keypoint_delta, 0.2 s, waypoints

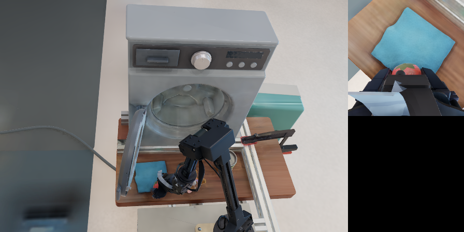R 59 892 410, -32 87 37, 68 -6 73, 41. Camera 922, 9 78 61, 99 -11 0

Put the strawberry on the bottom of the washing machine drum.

R499501502510497516488498492
